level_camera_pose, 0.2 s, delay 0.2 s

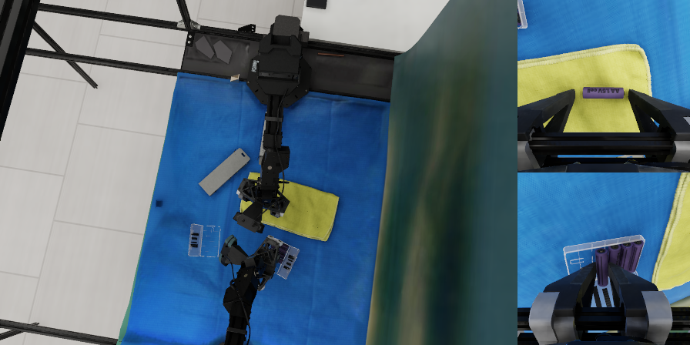R 39 1278 -24, 32 93 20, 36 -31 88, 13. L 3 1275 140, -10 98 -16, -89 -1 46, 65. Camera 1302, 0 98 18, 100 0 0
R510819244532593520536469588013 L501819285490598484411499546065

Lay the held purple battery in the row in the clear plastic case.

R509819245532593521535468588006 L501819285490598484411499546067
